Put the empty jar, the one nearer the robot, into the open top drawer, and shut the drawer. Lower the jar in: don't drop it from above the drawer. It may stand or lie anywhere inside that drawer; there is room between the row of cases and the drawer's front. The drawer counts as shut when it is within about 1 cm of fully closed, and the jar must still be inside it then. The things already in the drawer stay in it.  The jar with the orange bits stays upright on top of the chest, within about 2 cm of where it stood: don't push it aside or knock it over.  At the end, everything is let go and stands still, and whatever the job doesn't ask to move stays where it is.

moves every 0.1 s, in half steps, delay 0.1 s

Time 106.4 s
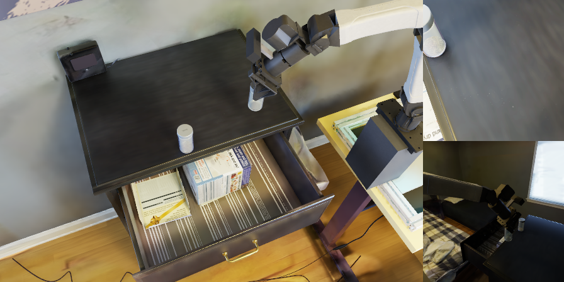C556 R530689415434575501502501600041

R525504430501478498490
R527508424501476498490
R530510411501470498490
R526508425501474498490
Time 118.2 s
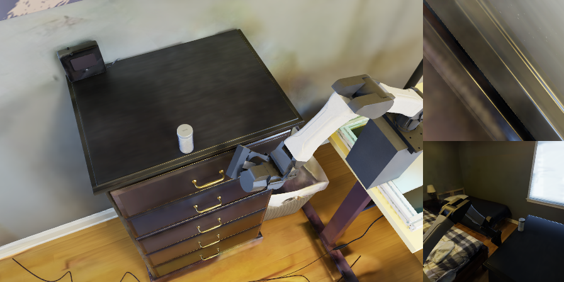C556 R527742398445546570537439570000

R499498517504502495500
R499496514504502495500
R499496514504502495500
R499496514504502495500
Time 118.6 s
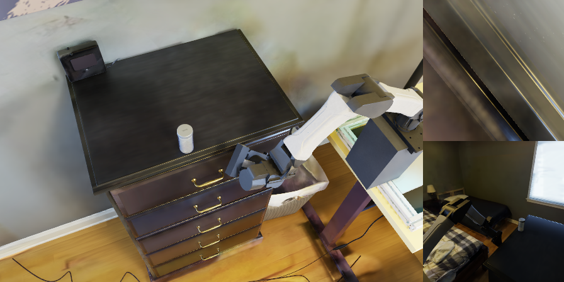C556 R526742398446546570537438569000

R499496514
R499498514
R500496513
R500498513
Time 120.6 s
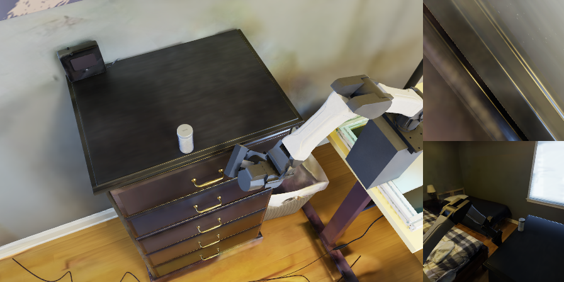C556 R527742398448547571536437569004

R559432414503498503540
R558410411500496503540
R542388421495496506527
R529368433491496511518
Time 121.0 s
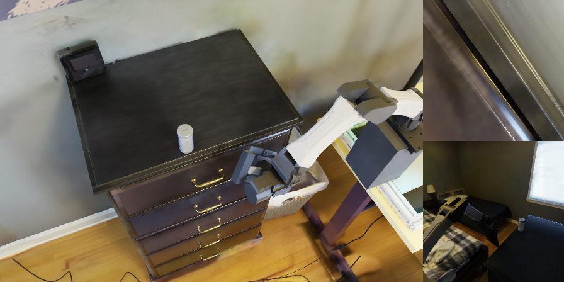C556 R534737393451545575534431564066

R516386443489496514500
R511416449489496514500
R510450451488494511500
R511472452488494508500
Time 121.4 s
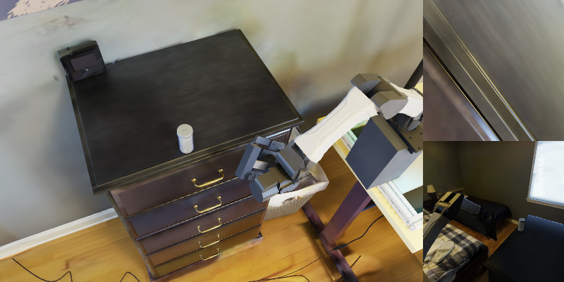C556 R535724391451544575536431563075

R510476451488494508500
R508476450487494510500
R506476455488494508500
R502478463488494508500
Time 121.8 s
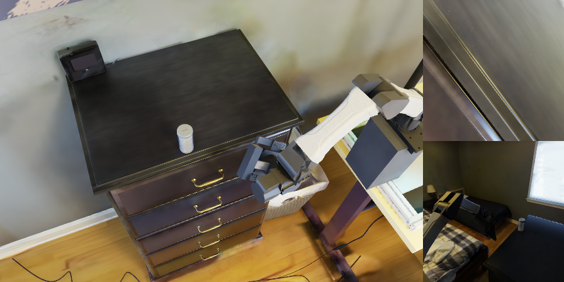C556 R536723389450544575536432564075

R501486480491496505500
hold
R502514504
R502522504
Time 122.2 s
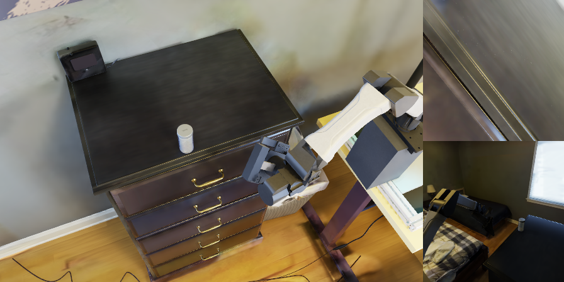C556 R536719384446545571537437568075

R500518503
R497514503
R497512503
R497510503
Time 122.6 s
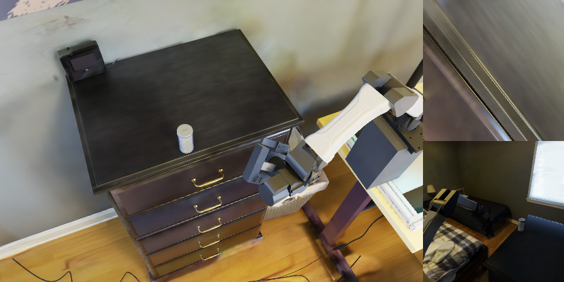C556 R537720384446546571536437569075

R499508504
R501508506
R501508506
R502508504
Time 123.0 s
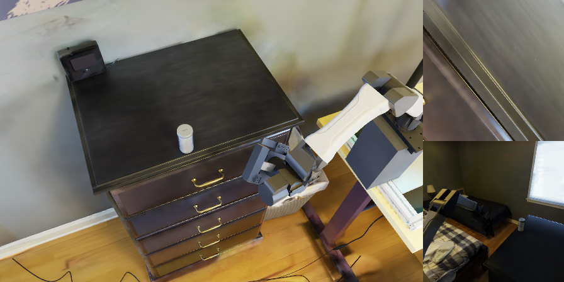C556 R536720384446546571537438569075

R503506503
R503506503
R503506503
R503506503
R502506501
R502504501
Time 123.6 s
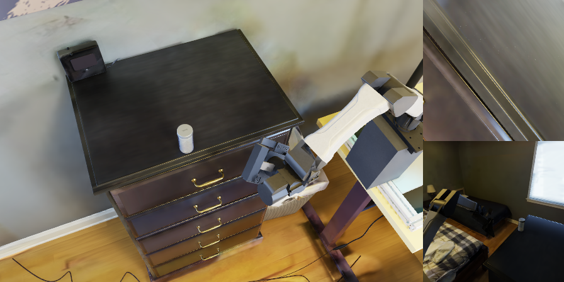C556 R536721385446546571537438569075

hold
hold
hold
hold
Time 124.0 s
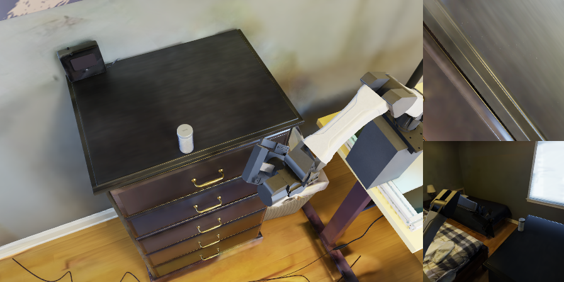C556 R537721385447546571536437568075

hold
hold
hold
hold
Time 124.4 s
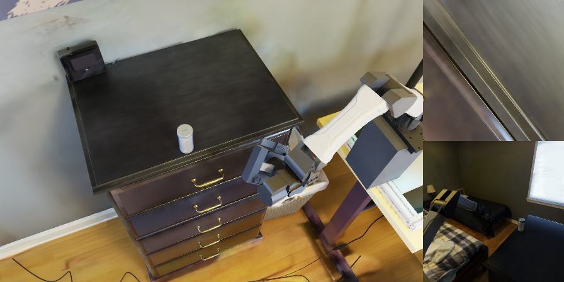C556 R537721385447546571536437568075

done
